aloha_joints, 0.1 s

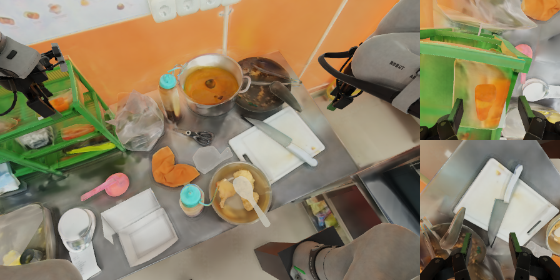R joints 26 -16 -50 -127 -11 117 119, 442 -528 289, 2 3 -100, -70 72 1, 58. L joints -10 28 13 -66 -6 94 82, 695 283 367, 0 0 -100, -98 -19 0, 79. Camera 215 3 878, 38 -16 -91, -38 -92 0
[-0.180, 0.492, 0.219, -1.149, -0.107, 1.633, 1.430, 0.87, 0.449, -0.272, -0.877, -2.214, -0.193, 2.035, 2.080, 0.64]

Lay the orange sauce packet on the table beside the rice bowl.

[-0.180, 0.492, 0.219, -1.149, -0.107, 1.633, 1.430, 0.88, 0.449, -0.218, -0.922, -2.140, -0.195, 2.002, 2.014, 0.64]
